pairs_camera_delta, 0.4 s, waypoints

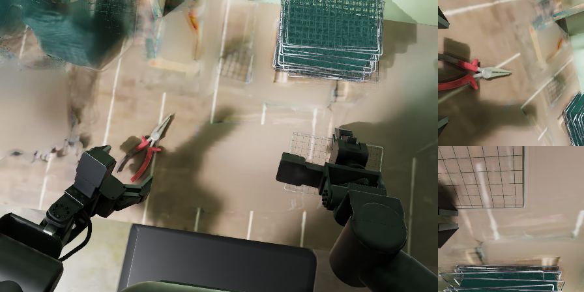R 244 -18 904, 12 -52 85, 13 -84 -53, 9. L -173 35 875, 41 -46 79, 81 57 -9, 93. Camera 907, 0 -16 -99

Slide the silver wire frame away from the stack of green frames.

R: position x=-12 y=+63 z=-7 rotation rx=-0.4 ry=-0.1 rz=-0.1 | L: position x=-1 y=+2 z=+17 rotation rx=+0.0 ry=+0.4 rz=+1.4 grip=-3
